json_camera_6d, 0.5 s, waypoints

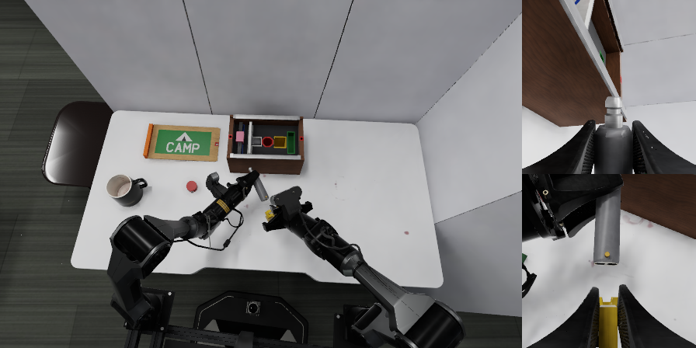R 42 95 847, -42 -22 88, 87 -37 32, 12. L -23 7 915, 65 -62 43, 25 -36 -90, 25. Camera 996, 0 -38 -93
{"right": {"position": [0.042, 0.095, 0.847], "rotation": [-0.257, -0.903, -0.345, 0.871, -0.371, 0.322], "gripper": 0.012}, "left": {"position": [-0.023, 0.007, 0.915], "rotation": [-0.716, -0.694, 0.076, 0.251, -0.358, -0.899], "gripper": 0.025}}

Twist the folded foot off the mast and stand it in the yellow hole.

{"right": {"position": [0.049, -0.051, 0.796], "rotation": [-0.259, -0.856, -0.448, 0.940, -0.329, 0.086], "gripper": 0.000}, "left": {"position": [-0.022, 0.008, 0.915], "rotation": [-0.716, -0.694, 0.078, 0.250, -0.359, -0.899], "gripper": 0.000}}
